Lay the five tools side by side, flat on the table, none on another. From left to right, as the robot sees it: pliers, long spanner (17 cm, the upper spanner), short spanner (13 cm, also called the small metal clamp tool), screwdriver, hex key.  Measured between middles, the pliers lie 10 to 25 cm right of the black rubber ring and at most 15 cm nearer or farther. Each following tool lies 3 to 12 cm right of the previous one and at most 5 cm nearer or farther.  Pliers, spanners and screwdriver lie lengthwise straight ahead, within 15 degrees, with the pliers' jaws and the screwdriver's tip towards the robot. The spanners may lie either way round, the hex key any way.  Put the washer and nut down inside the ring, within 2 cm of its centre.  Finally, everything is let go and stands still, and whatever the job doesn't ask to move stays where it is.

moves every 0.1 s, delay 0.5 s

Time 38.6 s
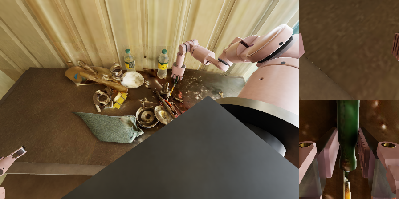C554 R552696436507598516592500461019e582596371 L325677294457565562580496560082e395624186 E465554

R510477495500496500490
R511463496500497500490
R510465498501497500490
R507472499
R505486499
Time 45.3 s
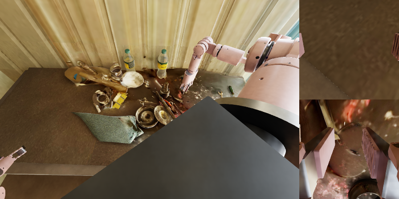C554 R552683395500600501566499575029e611592364 L325677294457565562580496560082e395624186 E465554

hold
hold
R503508498
R505516496501499500500
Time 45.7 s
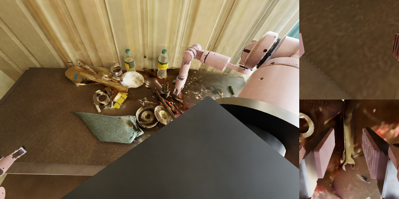C554 R548691395500600500561500580029e603596364 L325677294457565562580496560082e395624186 E465554

R504515496
R502511498
R500507500
R500504500
hold
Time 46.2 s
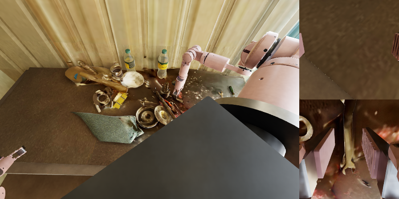C554 R548694395500600501560499580029e603598363 L325677294457565562580496560082e395624186 E465554

hold
hold
hold
R500500500499500500495
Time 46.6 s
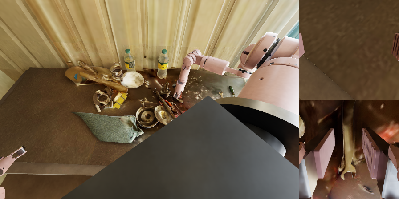C554 R549698394500600501560499580029e603599361 L325677294457565562580496560082e395624186 E465554

R500500500500500500495
R500500500500500500491
R500500499500500500491
R499500500500500500491
R500500500500500500491
R500500500500500500492
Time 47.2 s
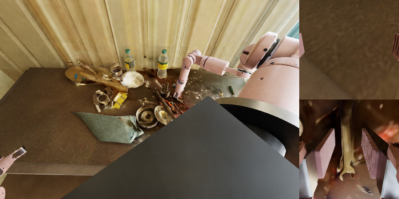C554 R549698394500600501559499580026e603599361 L325677294457565562580496560082e395624186 E465554

R500500500500500500494
R500499500500500500495
R500499500500500500495
R500500500500500500495
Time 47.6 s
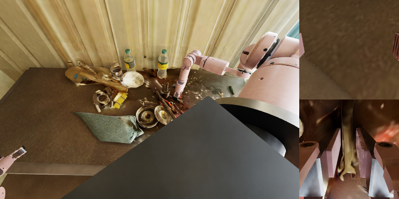C554 R549698394500600501559499580014e603599361 L325677294457565562580496560082e395624186 E465554

R500494500500500500505
R501487499
R504478498
R507471497
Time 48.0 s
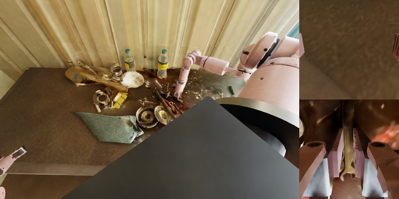C554 R549698394500600501559499580010e603599361 L325677294457565562580496560082e395624186 E465554

R506476498
R505482499
R503491499
R501498500
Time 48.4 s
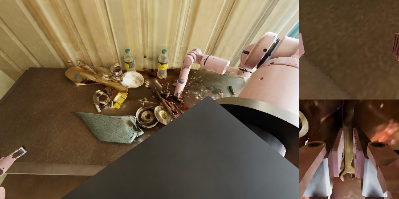C554 R549693393500600500560500580010e605597362 L325677294457565562580496560082e395624186 E465554

hold
hold
R515499500500506500500
R529498500500512500500
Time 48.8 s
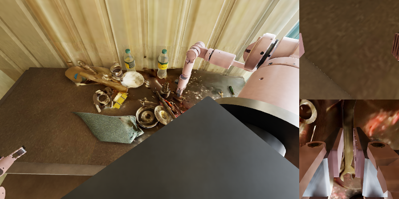C554 R552685393500600501559499580010e609593364 L325677294457565562580496560082e395624186 E465554

R548498499500519500500
R561498499500525500500
R568498498499524498500
R568499498499523498500
R567499498500520499500
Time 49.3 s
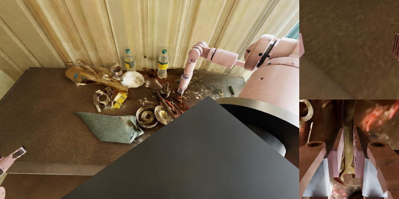C554 R557685393500600501567500575010e615589362 L325677294457565562580496560082e395624186 E465554

R568500497500518500500
R567501497499517500500
R566501498499515499500e514508463
R565500499500514499500e509512466
